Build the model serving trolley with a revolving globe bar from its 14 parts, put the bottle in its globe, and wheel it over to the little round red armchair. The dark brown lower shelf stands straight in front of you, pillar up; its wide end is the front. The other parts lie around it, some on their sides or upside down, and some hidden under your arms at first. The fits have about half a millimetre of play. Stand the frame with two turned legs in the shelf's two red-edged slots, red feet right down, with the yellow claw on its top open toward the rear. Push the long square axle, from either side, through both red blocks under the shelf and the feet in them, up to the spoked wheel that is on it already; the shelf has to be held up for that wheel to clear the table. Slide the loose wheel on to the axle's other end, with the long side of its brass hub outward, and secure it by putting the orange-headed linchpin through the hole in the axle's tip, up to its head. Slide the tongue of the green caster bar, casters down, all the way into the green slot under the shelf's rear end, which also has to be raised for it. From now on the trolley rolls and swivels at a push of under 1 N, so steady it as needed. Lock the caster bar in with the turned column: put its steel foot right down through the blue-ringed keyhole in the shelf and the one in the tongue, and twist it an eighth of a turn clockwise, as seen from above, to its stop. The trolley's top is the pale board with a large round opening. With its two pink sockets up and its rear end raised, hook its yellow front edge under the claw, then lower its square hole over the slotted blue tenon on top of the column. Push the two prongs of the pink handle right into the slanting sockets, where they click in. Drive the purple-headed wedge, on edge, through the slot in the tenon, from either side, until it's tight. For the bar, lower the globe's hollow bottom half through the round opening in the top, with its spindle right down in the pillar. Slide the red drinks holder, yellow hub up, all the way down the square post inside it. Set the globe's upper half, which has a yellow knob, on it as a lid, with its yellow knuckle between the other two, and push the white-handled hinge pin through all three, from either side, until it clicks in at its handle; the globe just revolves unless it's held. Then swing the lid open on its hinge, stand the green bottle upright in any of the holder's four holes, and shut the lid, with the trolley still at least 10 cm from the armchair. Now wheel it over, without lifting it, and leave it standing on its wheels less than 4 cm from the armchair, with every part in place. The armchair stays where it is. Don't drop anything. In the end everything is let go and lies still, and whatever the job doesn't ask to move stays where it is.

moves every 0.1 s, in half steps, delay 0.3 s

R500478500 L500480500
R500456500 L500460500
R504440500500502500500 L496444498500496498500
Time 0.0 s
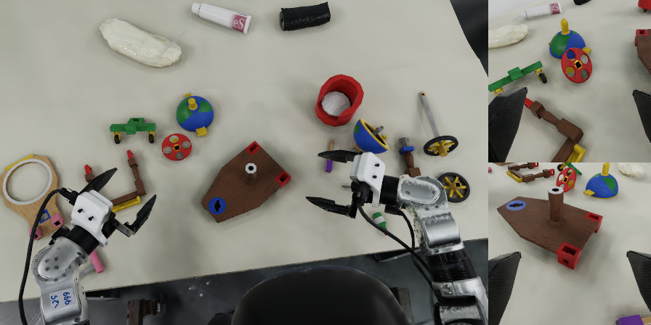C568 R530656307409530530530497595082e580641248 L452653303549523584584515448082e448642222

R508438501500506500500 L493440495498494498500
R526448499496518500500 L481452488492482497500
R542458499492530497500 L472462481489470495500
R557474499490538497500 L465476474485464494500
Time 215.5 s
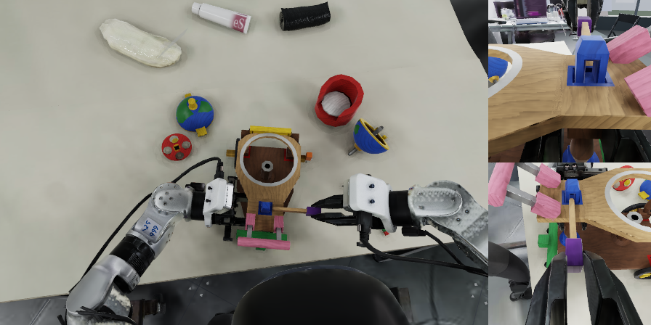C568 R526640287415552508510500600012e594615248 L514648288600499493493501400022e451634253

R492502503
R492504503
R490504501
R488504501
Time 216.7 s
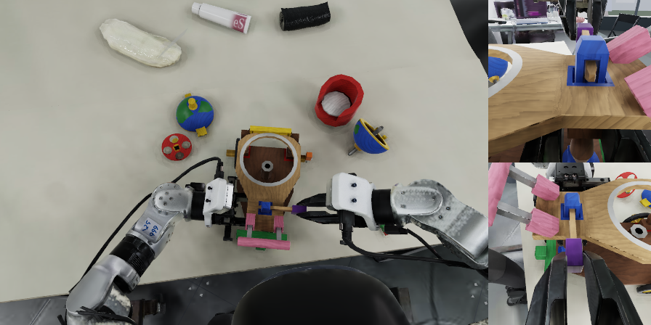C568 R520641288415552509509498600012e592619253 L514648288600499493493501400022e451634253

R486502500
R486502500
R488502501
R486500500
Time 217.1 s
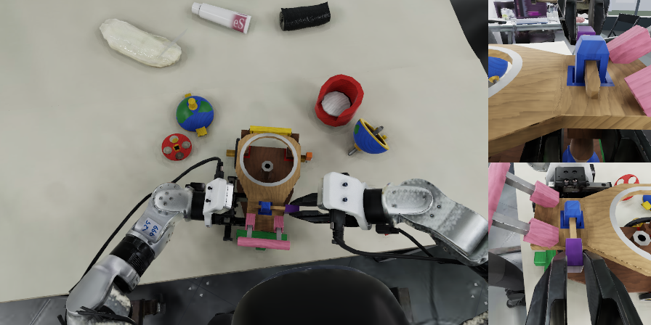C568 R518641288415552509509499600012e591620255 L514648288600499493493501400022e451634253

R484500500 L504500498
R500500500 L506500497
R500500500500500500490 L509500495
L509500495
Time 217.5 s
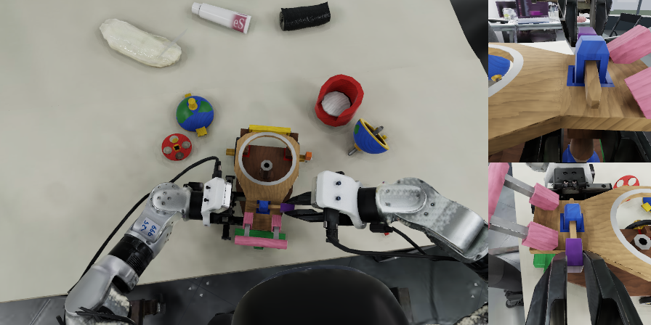C568 R516641288415552509510498600012e590620257 L514648289600499494494501400022e450634253

L507500495
L507500495
L507500495
R500500500 L500500498
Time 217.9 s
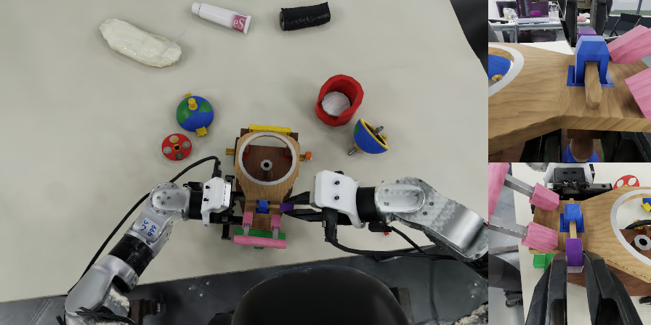C568 R516641288416553509510498600012e590620258 L513648289600499494494501400022e450634253

R500500498 L496500500500500500490
R500498500500500500520
R500498500500500500520
R502500498500500500514
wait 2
R500496502
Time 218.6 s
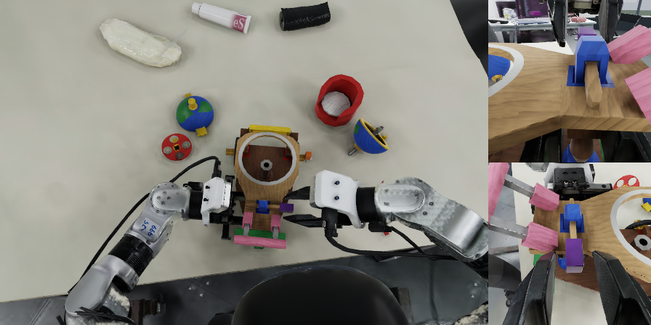C568 R516641288416553509510498600029e590620258 L513648289600499494494501400022e450634253

hold
R518480500
R539464496
R553470514498504500500
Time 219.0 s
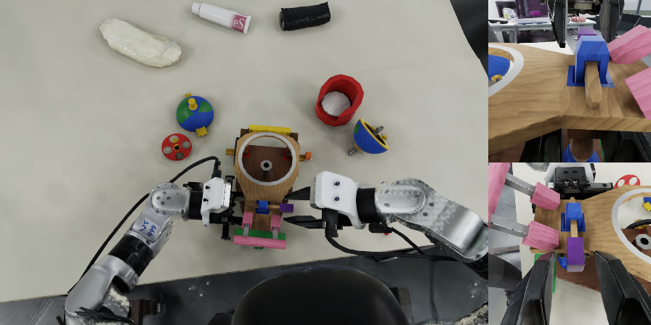C568 R516641288416553509510499600030e590620258 L513648289600499494494501400022e450634253

R556482535496508502500
R542492539498510502500
R545504546498512500500 L493500495498506500490
R551510550496512500500 L485498488498512500490
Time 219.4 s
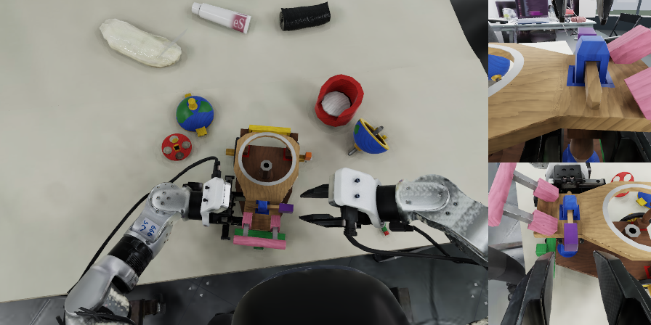C568 R523637289416554509511499599030e593615254 L513648289600499494494501400022e450634253

R558516557496514500500 L482498486498514500490
R560522555492514497500 L480498478498512502490
R560522557492516497500 L479498473498512502490
R561524561490518497500 L482496468498512500490
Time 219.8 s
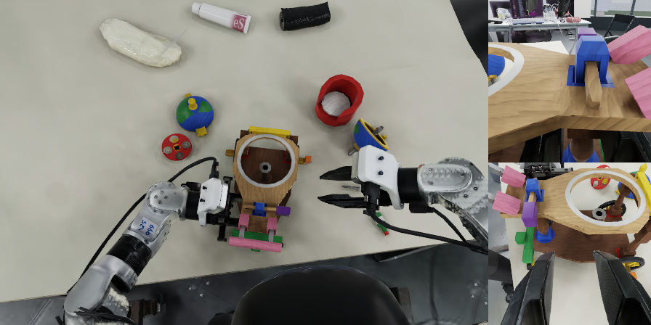C568 R529637295416553513516501599030e593614252 L512648288600499490490500400022e450634253

R545520544492512499500 L489496477498508498490
R546522542492514499500 L505496476498496498490
R549522546490518499500 L517496476498484498490
R558524557488524497500 L526496471500478498490
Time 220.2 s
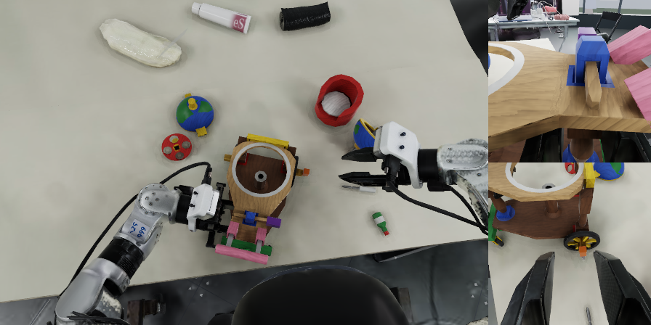C568 R540640307419555519526505596030e592615255 L508648283599500483483499402022e448633251

R544520541490518497500 L520498480500484500490
R546524542488520497500 L528498487500480500490
R551524546486526496500 L537498492500472500490
R549522548486528496500 L537498490500474498490
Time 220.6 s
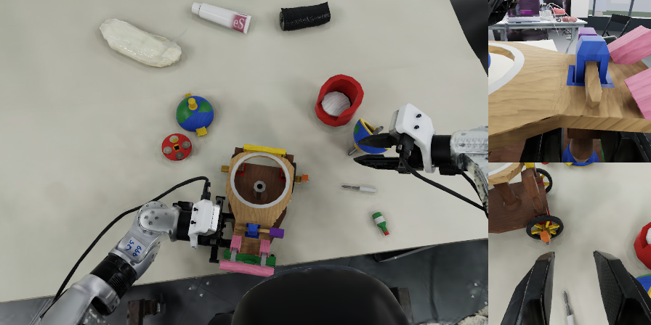C568 R548643314421556524535508593030e591616258 L509648279600499490490498400022e445632246

R551526544483532494500 L542498499500468498490
R551526546483538494500 L547498508500462500490
R549526542481544494500 L553496512500458500490
R544526537481544494500 L552498518500456500490
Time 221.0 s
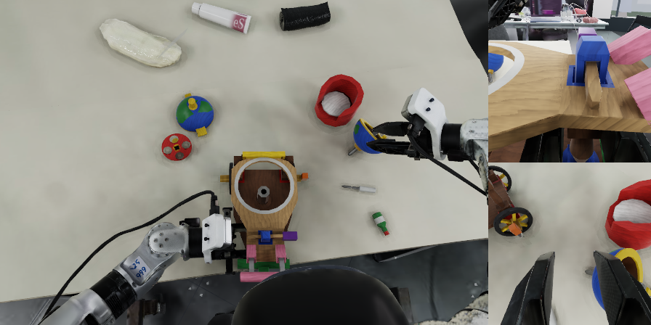C568 R556646323427559533549514586030e588617263 L515648278600499508508498400022e443632241

R537522530481544494505 L550498520500456498490
R533518528481544494505 L550498520500456498490
R528516521481544494500 L550498518500456500490
R522514519483544494500 L548498518500456500490
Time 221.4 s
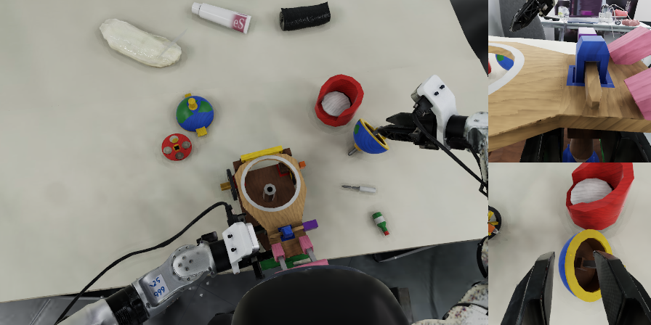C568 R564649331438565544569519570031e585616267 L523648281594499535535498406022e445636239

R516512514482544496500 L546498517500456500490
R511508513484544496500 L546500521500456500490
R507504513486544496500 L539502527500456502490
R507504509486544496500 L535502532502456502490
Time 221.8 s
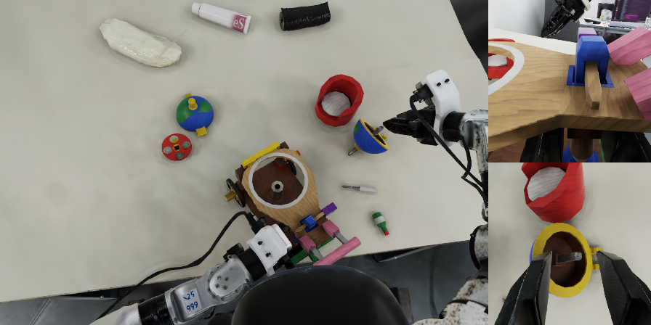C568 R569652335455573551586521546035e583615270 L531647286580499560560497420022e453644239

R505500509487542494500 L526502537502454504490
R503500506487542494500 L519504543502454504490
R504502504486542496500 L504504549504456504490
R504504502486544496500 L494504554504456504490
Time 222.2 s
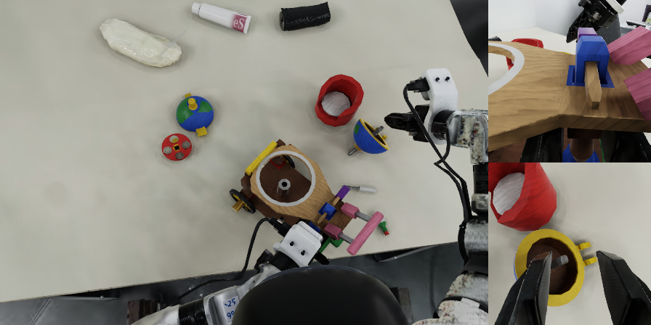C568 R571654337472579555596521518035e580617272 L538648293560500580580497440022e466651240

R504500502488544497500 L476500554502460502490e548502500
R504500502489542495500 L466500548502466502490
R504498502489542495500 L459498542502472502490
R502500502489542495500 L462500532502478502490
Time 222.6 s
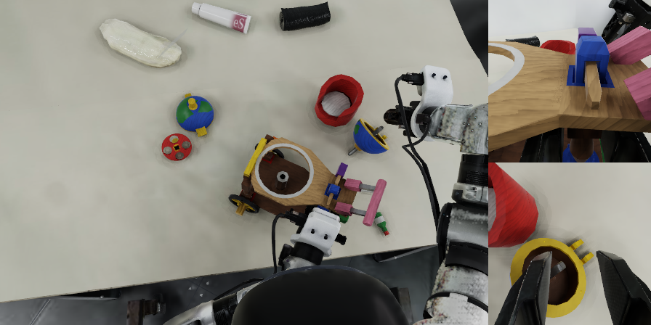C568 R572656338488583554598518494035e575619275 L539648301539500592592499461022e478653241

R502498502493528495500 L480498516500488500490
R506496503495526493500 L485498510500490500490
R505496505493528491500 L485498510500492500490
R497496506495524493500 L487498509500492500490
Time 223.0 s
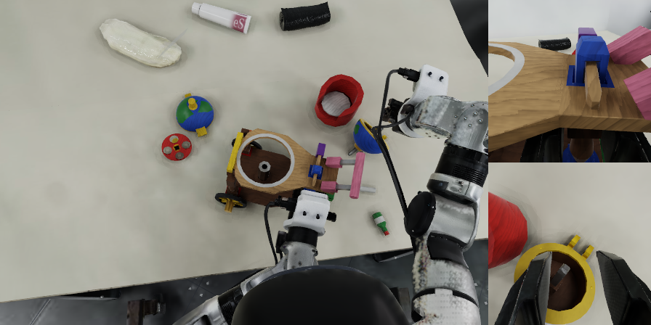C568 R571657338503588547592515465035e566621279 L531648311520499598598500480022e481653242

R501494506495524493500 L489498505
R499494506497520492500 L494498503502496500490
R497494506497520492500 L494498503502496500490
R497494506497518492500 L496498502
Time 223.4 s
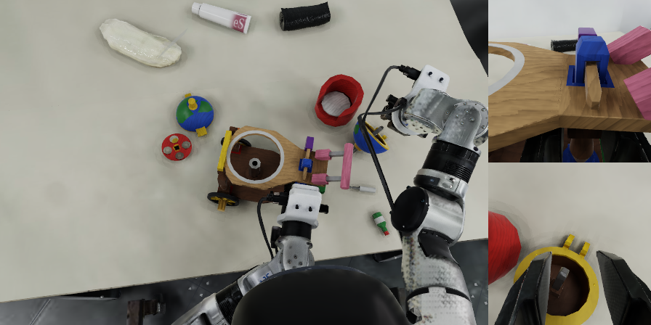C568 R572658338512590542586512451035e563621280 L527648313514499599599500486022e481653242

R499492506495526491500
R497494506493534491500 L507498495
R497498506491540491500 L513498493
R499498506491542489500 L513498493
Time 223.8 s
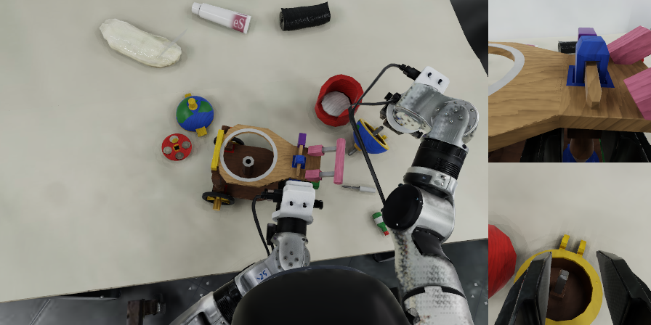C568 R572659338519591537578508439035e560621281 L524648315511499599599500489022e481652242

R502496504493526489500 L513498493
R506494503497512490500 L513498493
R509488505501502492500 L511498493
R505484509503498492500 L509498495
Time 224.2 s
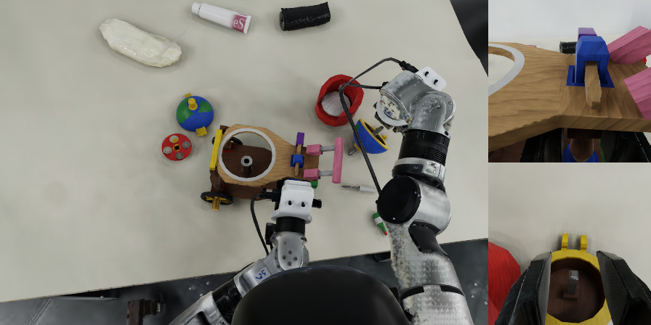C568 R571660338528593524561502421035e557617283 L523648315510499599599500490022e480652242

R503484508503498492500 L506498497
R503484508505498493500 L504498498
R503486506505498495500
R501490506
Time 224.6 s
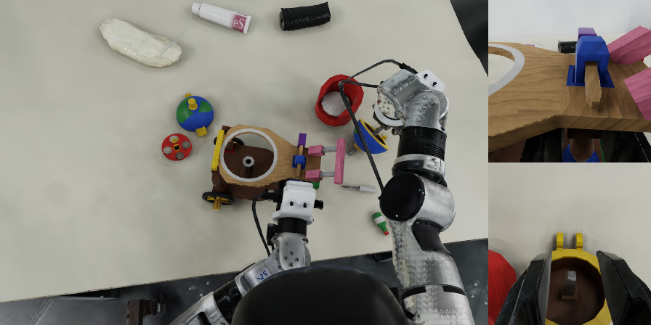C568 R571661338530593521557500418035e557615284 L524648315511499599599500489022e481652242

hold
hold
hold
hold
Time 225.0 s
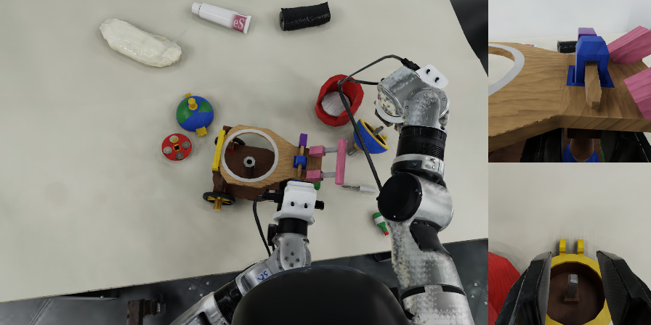C568 R572659339533592523558500418035e556615284 L524648314511499599599500489022e481652242

hold
hold
L500500500500498500523
L500500498500498500523
L500500500500498500518
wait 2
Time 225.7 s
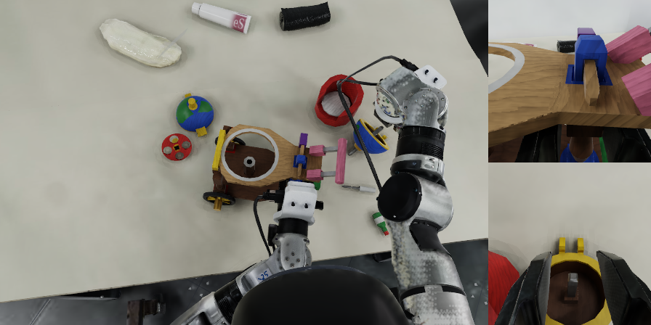C568 R572659339533592523558500419035e556615284 L525648314511499599599500489033e481652242

hold
hold
R495510495500502498500 L496498479500506500500
R489520491502504498500 L495498457500510500500
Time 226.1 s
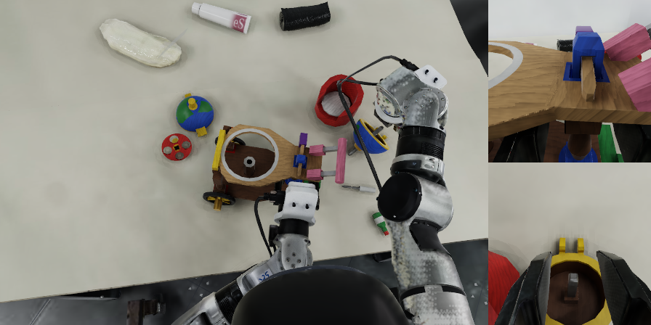C568 R572659339533592523558500418035e556616284 L525648314511500599599501489042e481653242

R487524488502504496500 L495496435500524498500
R487522490504506496500 L498494427500534498500
R491518493 L478496433489536495500
R493514493 L463500439479536492500
R498508496 L468498462481522492500
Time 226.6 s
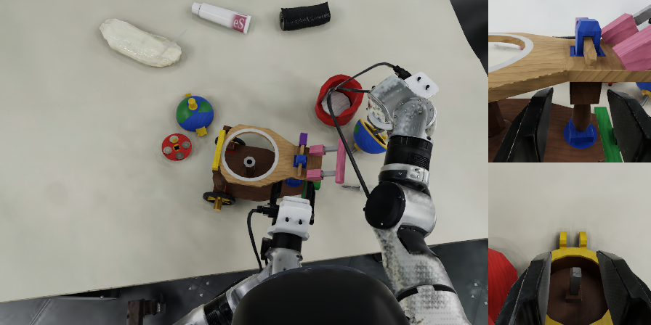C568 R569663337534591524557500418035e553621282 L523649307518500598598502482042e475653237

R498506496 L461496469483516492500
R500504496 L447502470479512493500
R500504496 L439506471478510495500
R498506496498500500492 L440500475479506492500
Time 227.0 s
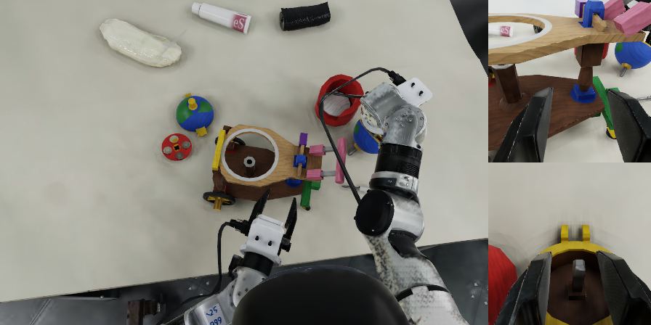C568 R568665337535590525555502417035e551625281 L517650297536509593593497464042e460650230

R498506496498498500492 L432500476481504492500
R500504498498500500495 L434500480483500492500
R500502498500500500491 L431494488485496492511
R500502498500500500492e490498501 L426494491485492492511
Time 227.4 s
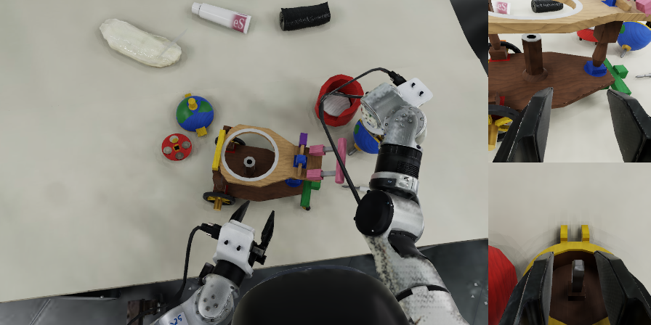C568 R568665337535590525555502417030e551625281 L506653292541521589591491460042e450644224

Re490496501 L428496494487492494506
R504500498498500500481 L427492504487488494508
R502498500500500500481 L420492511485484494507
R498500502500500500494 L422498513484484496505
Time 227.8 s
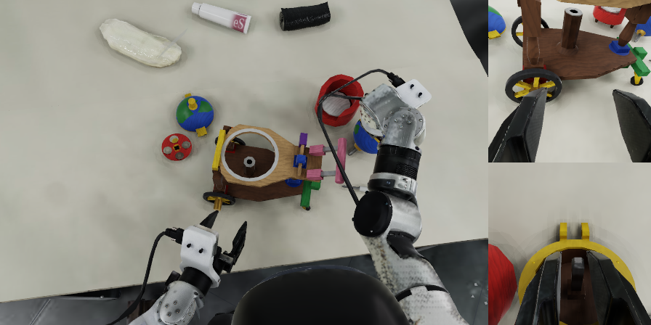C568 R568665336535591525555501417020e551625281 L495654289540530587592485463051e442634218

R500500502500500500494 L423498525484480496508
R498500502500500500494 L421500535482476496508
L430502532484476496505e493480511
L437506543482474498508e495498524
